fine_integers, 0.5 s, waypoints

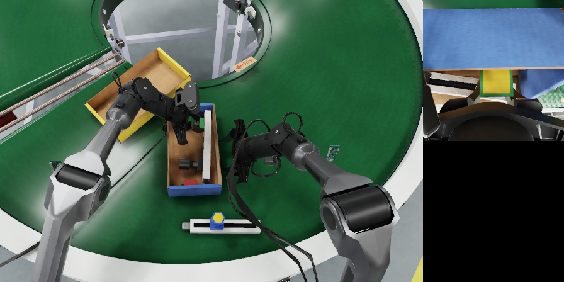R 403 -85 32, 23 55 -80, 96 2 29, 71. L 494 -16 44, 5 -68 -73, 100 5 2, 32. Camera -2 2 850, 48 -6 -88, -2 -100 5
40250,-8496,3227,-18727,-20824,-8743,7131,49393,-1643,4385,17288,18037,-6630,3155

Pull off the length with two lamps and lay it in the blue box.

41057,-8677,5205,-18863,-21084,-9554,7156,49096,-2039,1776,17675,18364,-6589,55
